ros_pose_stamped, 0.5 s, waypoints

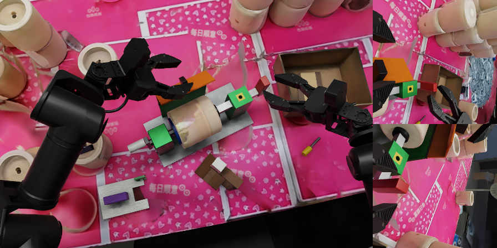R 466 -292 189, 70 54 -47, 61 -79 0, 55. L 527 -43 275, 16 -78 -61, -98 -21 1, 65. Camera 213 28 1021, 24 -6 -97, -25 -97 0
right_pose: {position: {x: 0.4655, y: -0.2916, z: 0.1890}, orientation: {x: -0.811, y: -0.274, z: -0.489, w: 0.167}}
right_gripper: {position: 0.0552}
left_pose: {position: {x: 0.5272, y: -0.0428, z: 0.2751}, orientation: {x: 0.698, y: -0.562, z: 0.343, w: 0.281}}
left_gripper: {position: 0.0648}

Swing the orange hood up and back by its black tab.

right_pose: {position: {x: 0.4655, y: -0.2917, z: 0.1890}, orientation: {x: -0.811, y: -0.273, z: -0.490, w: 0.167}}
right_gripper: {position: 0.0551}
left_pose: {position: {x: 0.5850, y: -0.0286, z: 0.2738}, orientation: {x: 0.701, y: -0.560, z: 0.343, w: 0.277}}
left_gripper: {position: 0.0637}
